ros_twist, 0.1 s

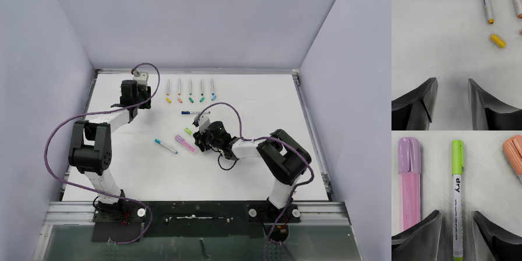R 322 -12 23, 56 60 -57, 73 -68 -1, 34. L 491 246 102, 82 -13 -55, -15 -99 0, 40. Camera -164 13 954, 50 -1 -87, 0 -100 1

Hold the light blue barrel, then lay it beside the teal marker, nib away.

right_twist: {linear: {x: -0.004, y: -0.006, z: -0.039}, angular: {x: 0.00, y: 0.00, z: 0.00}}
right_gripper: {position: 0.034}
left_twist: {linear: {x: 0.000, y: 0.000, z: 0.000}, angular: {x: 0.00, y: 0.00, z: 0.00}}
left_gripper: {position: 0.040}
